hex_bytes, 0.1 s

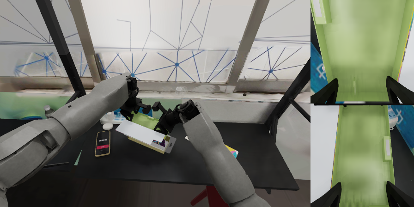R 11 574 511, -60 74 30, 43 -1 90, 60. L -123 572 577, 0 100 3, -43 2 -90, 63. Base. Camera 747, 0 64 76, 100 1 0

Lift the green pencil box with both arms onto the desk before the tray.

7DA7958228097E580B30980686A83F7F6800803319800800800
